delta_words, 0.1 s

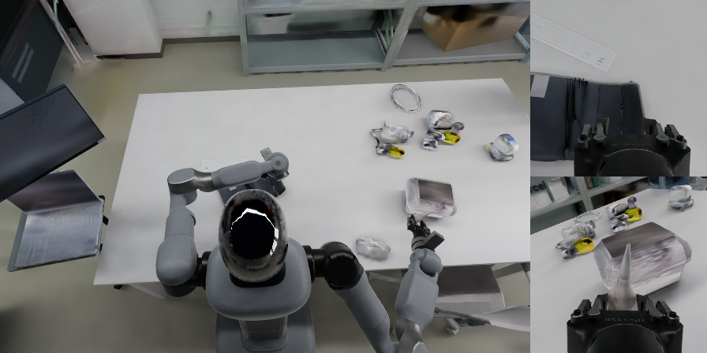R 662 1211 501, 34 52 79, 83 22 -50, 44. L 10 1202 734, -8 90 43, 88 -14 45, 52. Camera 1339, -1 86 51, 100 1 0

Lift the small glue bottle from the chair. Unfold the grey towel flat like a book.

R left 39 up 6 away 12 tipaway 1 ccw 4 tipleft 2 close 44 L right 3 up 11 tipaway 3 cw 3 open 23
